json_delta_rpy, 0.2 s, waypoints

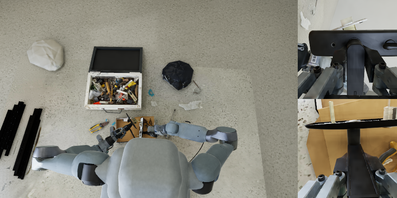R 241 18 66, -4 57 -82, 100 -1 -5, 22. L 260 141 266, 67 -74 3, 25 26 93, 22. Camera 60 12 1502, 31 1 -95, 6 -100 1

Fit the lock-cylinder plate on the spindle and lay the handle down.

{"right": {"position": {"x": 12.4, "y": -12.2, "z": 38.5}, "rotation": {"roll": -0.5, "pitch": -5.1, "yaw": 1.5}, "grip": 0.00}, "left": {"position": {"x": -0.1, "y": -0.1, "z": -0.1}, "grip": 0.00}}
